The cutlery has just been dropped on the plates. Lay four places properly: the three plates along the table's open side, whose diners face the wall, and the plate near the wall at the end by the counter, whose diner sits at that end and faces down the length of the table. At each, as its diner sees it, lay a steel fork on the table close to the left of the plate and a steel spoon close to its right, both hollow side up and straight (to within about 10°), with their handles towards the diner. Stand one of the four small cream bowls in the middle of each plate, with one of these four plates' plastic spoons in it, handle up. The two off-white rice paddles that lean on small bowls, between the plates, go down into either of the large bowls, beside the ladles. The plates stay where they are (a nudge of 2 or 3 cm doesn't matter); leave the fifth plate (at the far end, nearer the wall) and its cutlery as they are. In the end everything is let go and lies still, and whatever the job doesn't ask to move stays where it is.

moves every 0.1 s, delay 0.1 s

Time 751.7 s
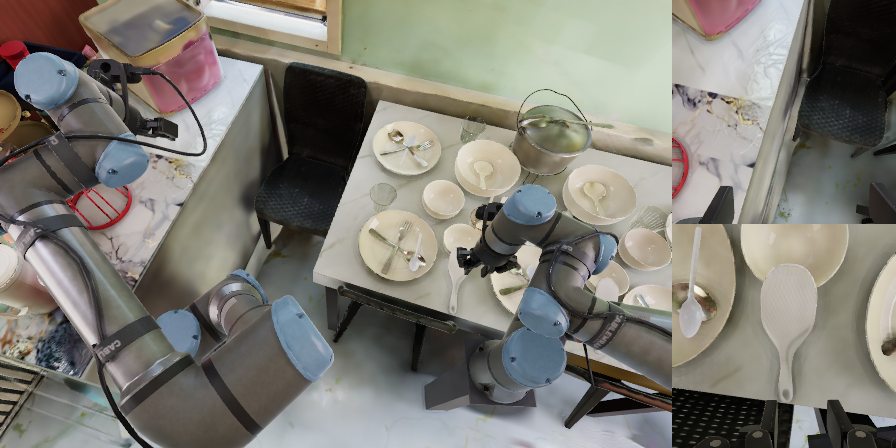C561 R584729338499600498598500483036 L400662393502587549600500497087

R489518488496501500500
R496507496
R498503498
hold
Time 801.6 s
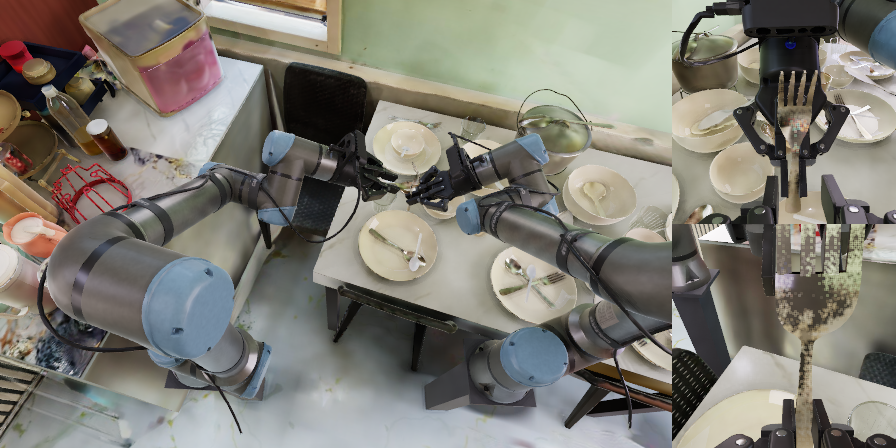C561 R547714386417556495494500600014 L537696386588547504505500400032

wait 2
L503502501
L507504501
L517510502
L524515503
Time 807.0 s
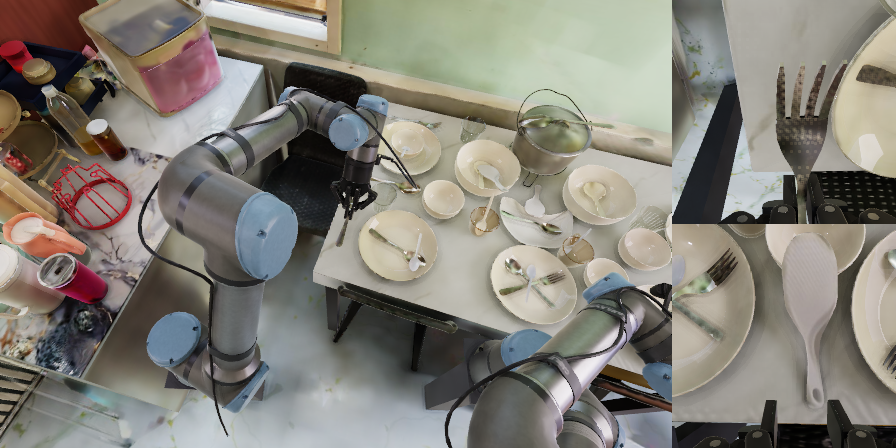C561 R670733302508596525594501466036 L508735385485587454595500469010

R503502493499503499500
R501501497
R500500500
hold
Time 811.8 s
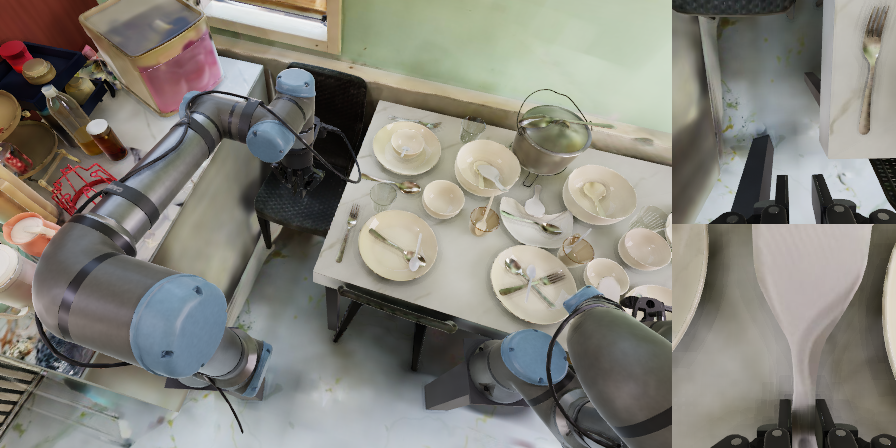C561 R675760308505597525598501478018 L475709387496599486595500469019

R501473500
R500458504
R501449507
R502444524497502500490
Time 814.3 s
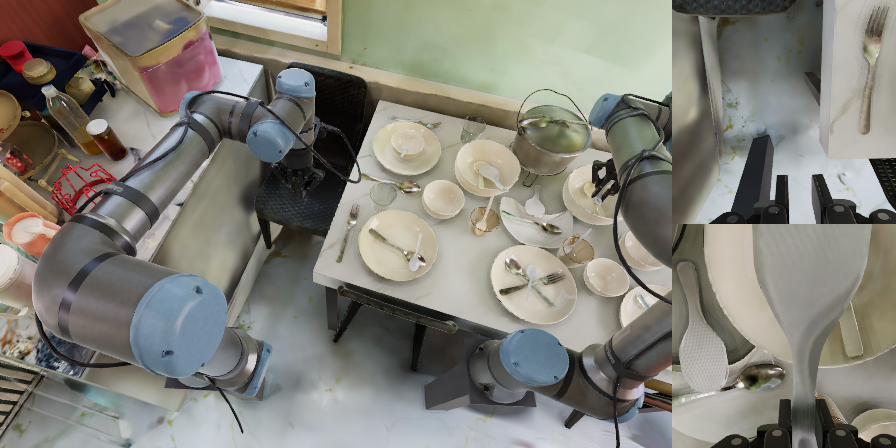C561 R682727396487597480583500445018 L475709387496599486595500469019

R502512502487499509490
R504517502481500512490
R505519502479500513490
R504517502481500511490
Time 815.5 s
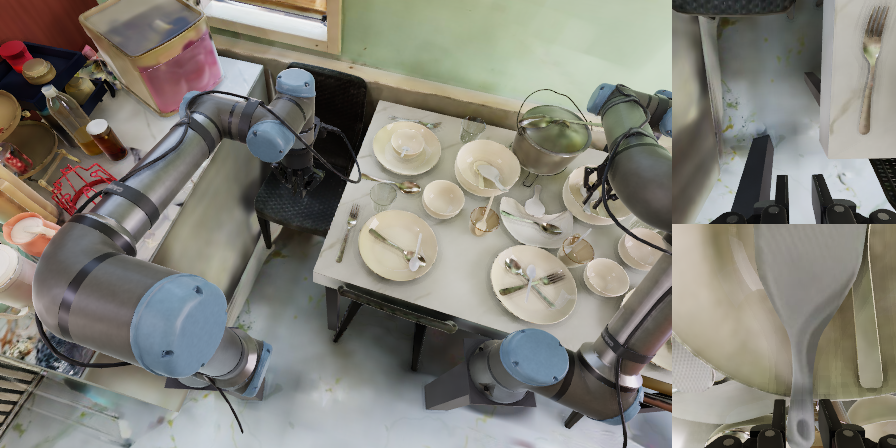C561 R684739397469582452584500445028 L475709387496599486595500469019

hold
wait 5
R500495500
R500490500
R500478500
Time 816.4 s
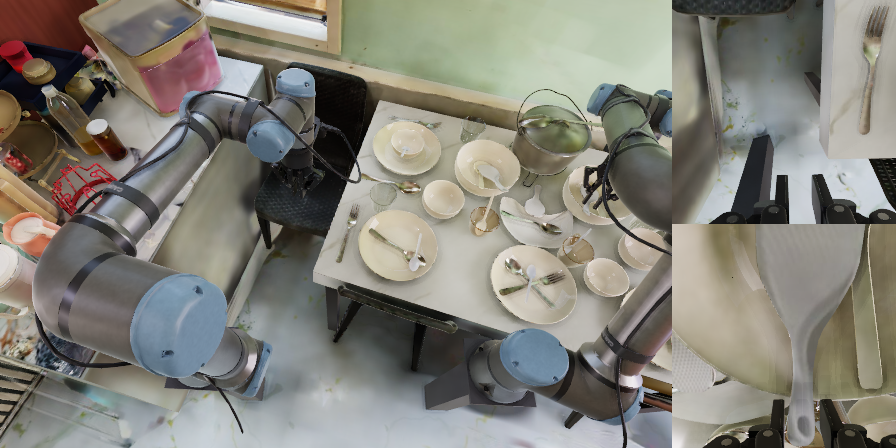C561 R684738397469582453584500445026 L475709387496599486595500469019

R500470500
R497470497502500499495
R494476494504499497495
R483485480507499496495
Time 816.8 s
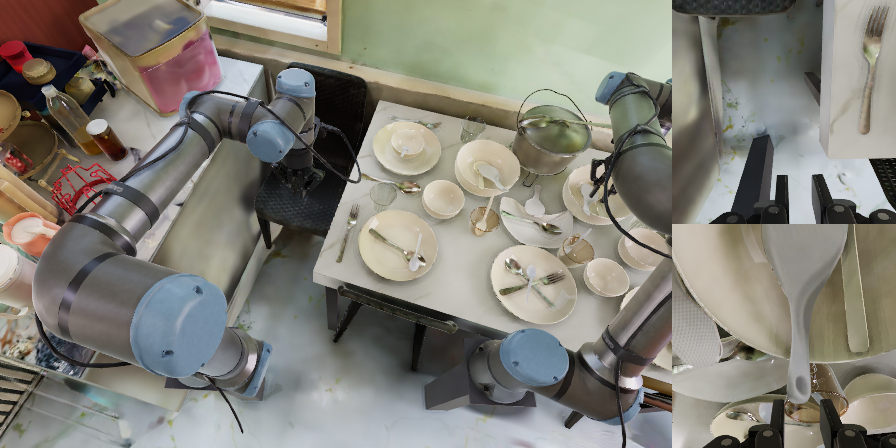C561 R683728396470584454584500445022 L475709387496599486595500469019

R474489470508499495500
R460495455509499495500
R454497450510499494500
R449500443511499493500
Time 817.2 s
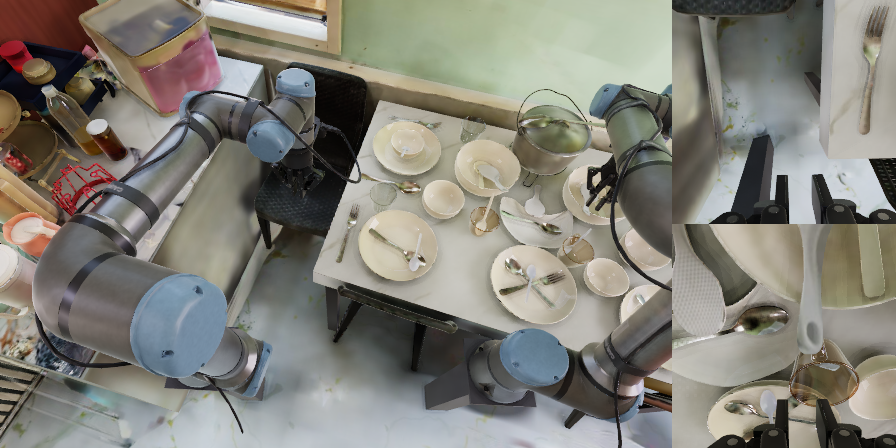C561 R670726383476590463585501447021 L475709387496599486595500469019

R449499443512499493500
R448500443512499493500
R449500443513499493500
R449501443513499493500
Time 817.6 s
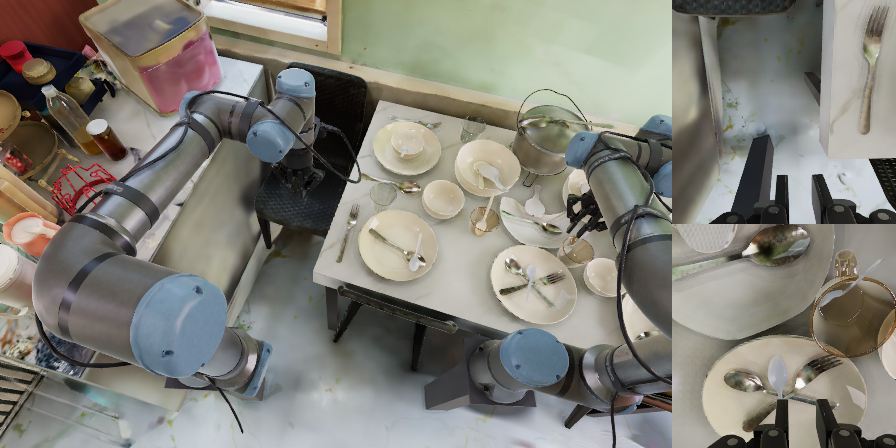C561 R651726362485596477585501448021 L475709387496599486595500469019

R449500443512499493500
R454507445512499493500
R460514448512499493500
R474522458510499494500
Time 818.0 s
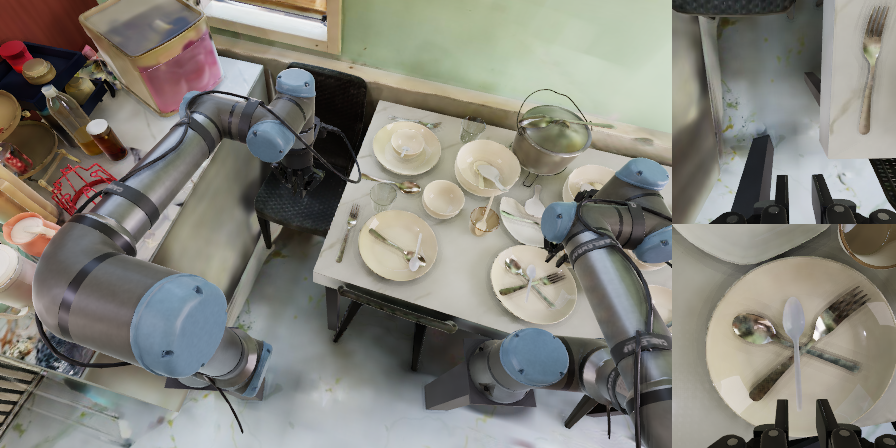C561 R634728342494600492586501449021 L475709387496599486595500469019

R483523468508499495500
R493519481505500496500
R496513488503500497500
R500505496
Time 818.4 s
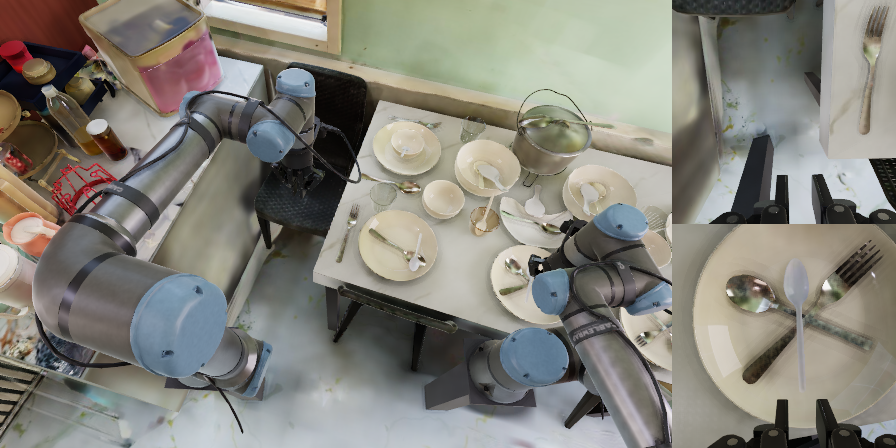C561 R629735334500600500586500450021 L475709387496599486595500469019

R500502498
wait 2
R501504500500499500500
R501509500
R502522500500496500500
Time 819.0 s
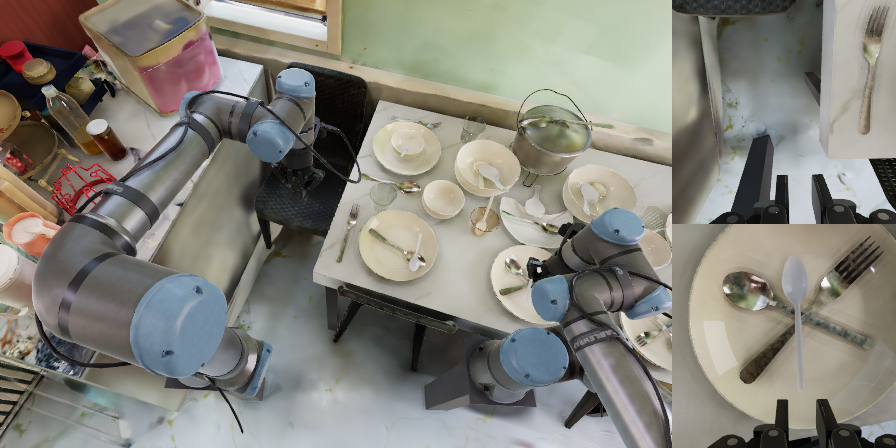C561 R629736333500600500587500451021 L475709387496599486595500469019

R503531499500495500500
R503541499500496500500
R502544499
R501538500
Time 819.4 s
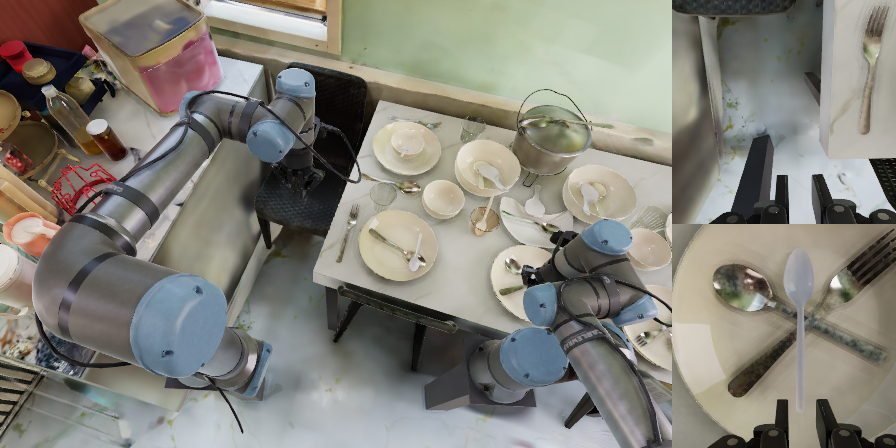C561 R630749333500600501589500454021 L475709387496599486595500469019

R501530499
R501518500
R500514499
R500506500500500500479
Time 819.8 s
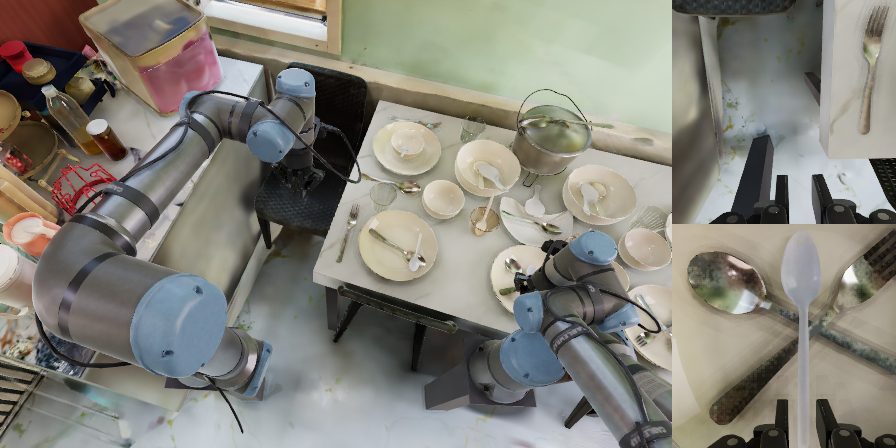C561 R630758333500600500589500454021 L475709387496599486595500469019

R500503499499500500479
R500500500500500500480
R500500500500500500493
R500500500500500500493
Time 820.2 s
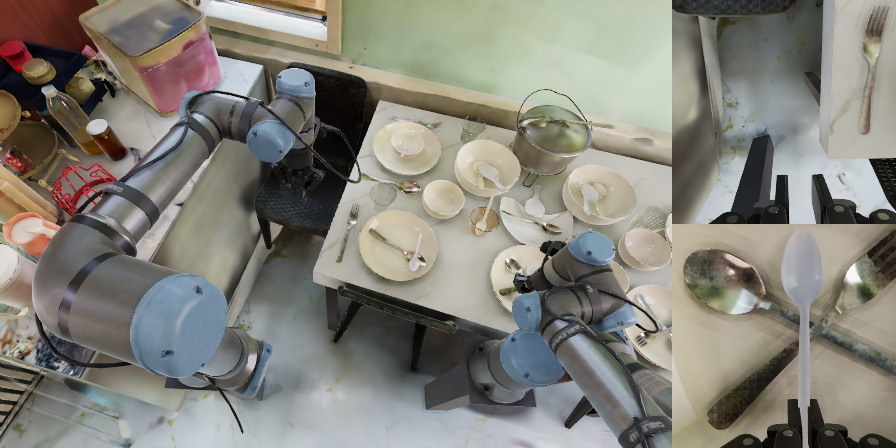C561 R630758333500600500589500454007 L475709387496599486595500469019

R500500500499500500493
hold
hold
hold
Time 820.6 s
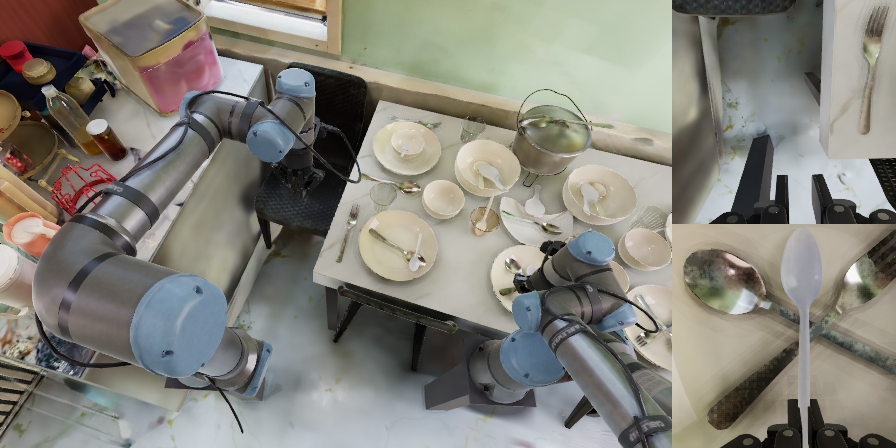C561 R630758333500600500589500454007 L475709387496599486595500469019

R500496500
R500493500
R500489500
R500488500
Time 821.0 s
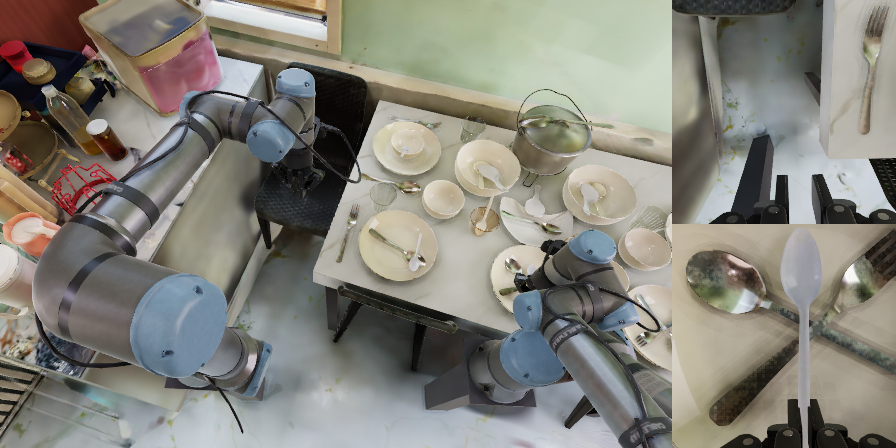C561 R630756333500600499589500454007 L475709387496599486595500469019

R500479500
R501473500501499500493
R507460500502497500493
R514453499502496499493
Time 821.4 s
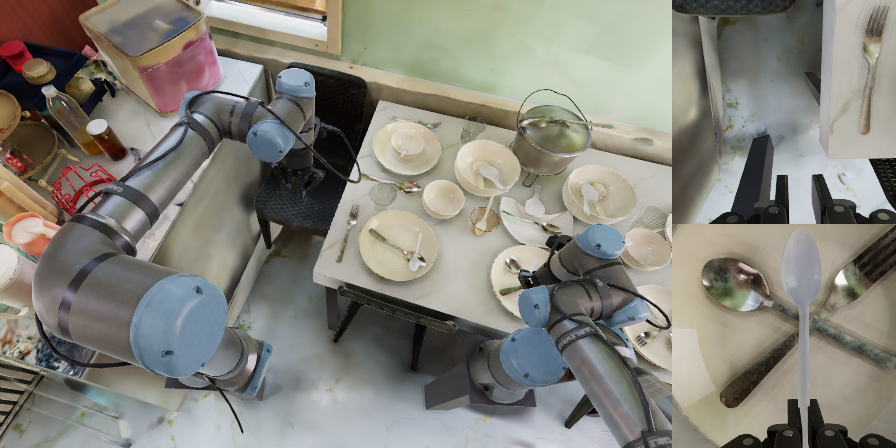C561 R630748333500600500590500456007 L475709387496599486595500469019

R533455498502495499493
R546464496501495499493
R565479494501495499493
R573485494502495499493
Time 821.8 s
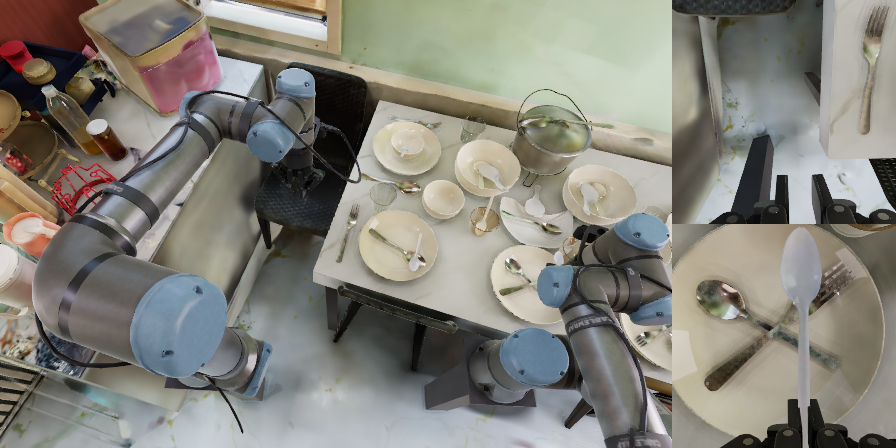C561 R645733332501600502592500461007 L475709387496599486595500469019

R577491493502495499493
R574491494502495500493
R560493495501496500493
R550495496501497500493
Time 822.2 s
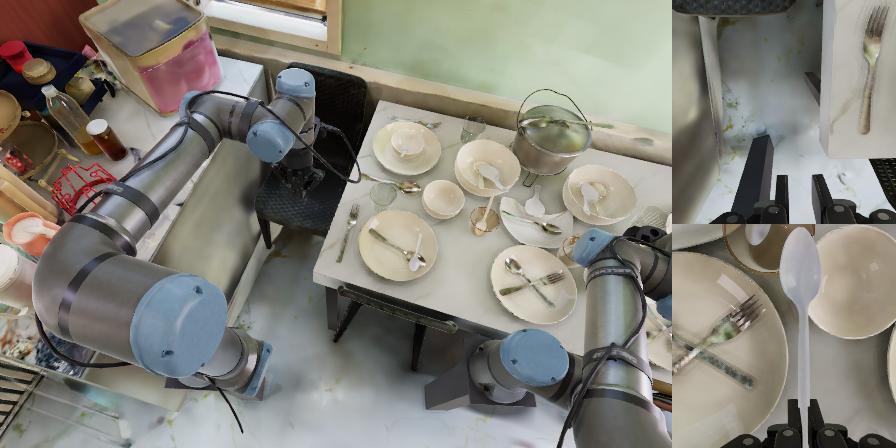C561 R671730329501600505594501467007 L475709387496599486595500469019

R531497497
R521498498
R508499499
R504499500
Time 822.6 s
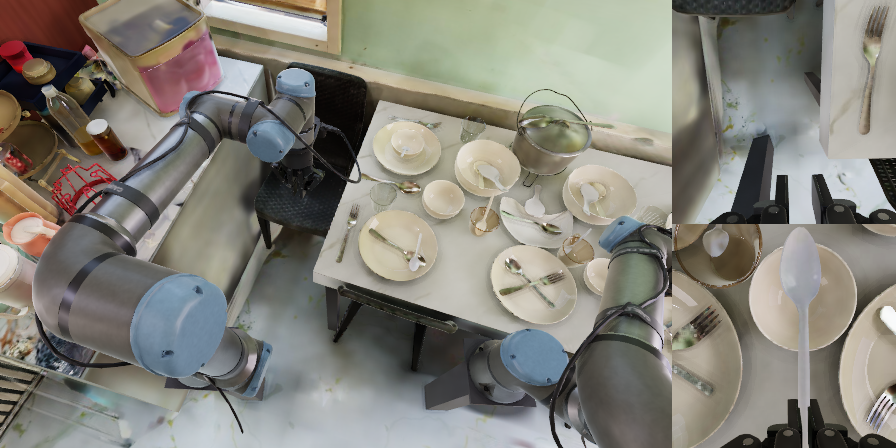C561 R680729327501600505595501468007 L475709387496599486595500469019

hold
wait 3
R500504500497499501493
R500508500493499502493
R501518499484499504493
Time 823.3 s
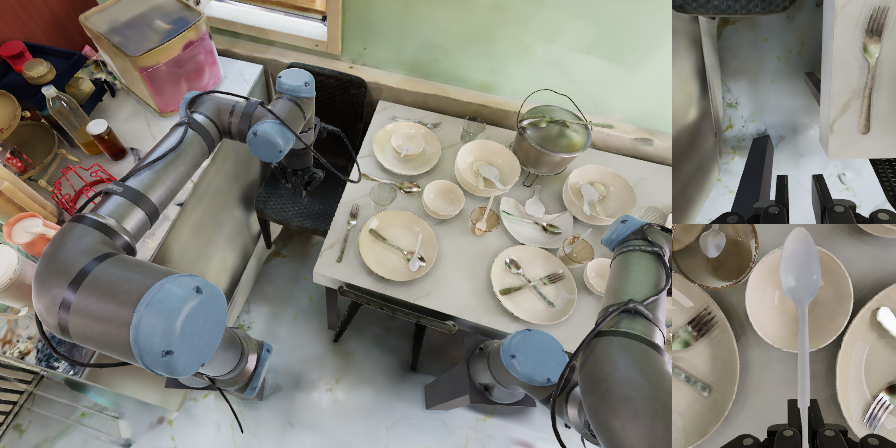C561 R680730328500600502595501469007 L475709387496599486595500469019

R501525499478500506493
R501527499477500506493
R501523499481500506493
R501521499490500503493
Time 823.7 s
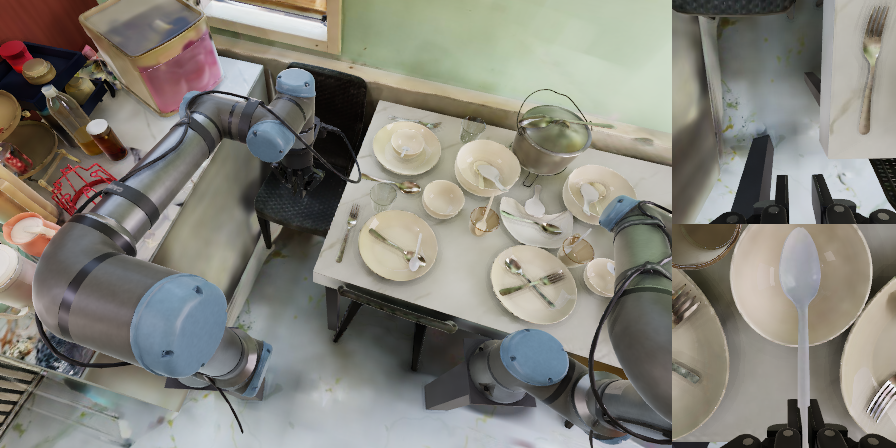C561 R681739327492597477595500469007 L475709387496599486595500469019

R501522499496500502493
R500519499
R499515499
R499507500499500500514
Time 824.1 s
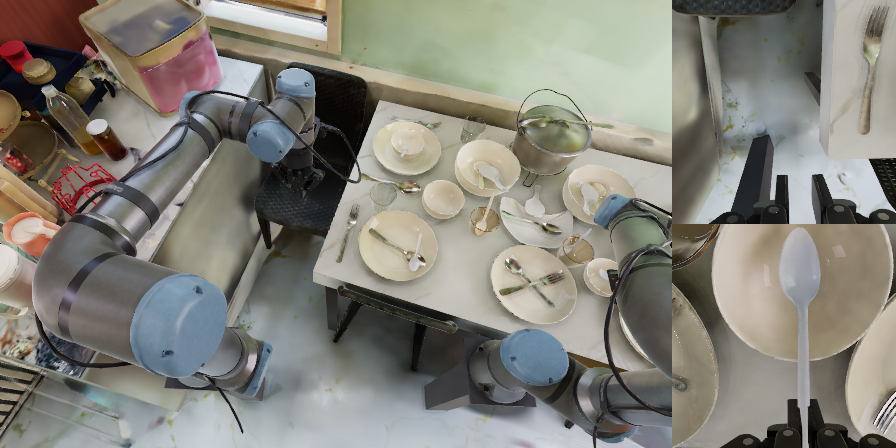C561 R681745327491596474595501469007 L475709387496599486595500469019

R499503500499500500510
R500500500499500500510
hold
hold
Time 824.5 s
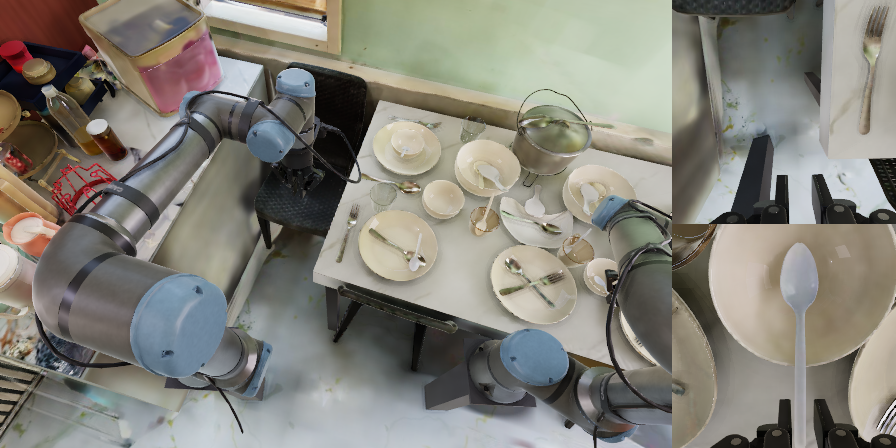C561 R681746327491596473595501469017 L475709387496599486595500469019

hold
hold
R499495499
R499489500
R500477500
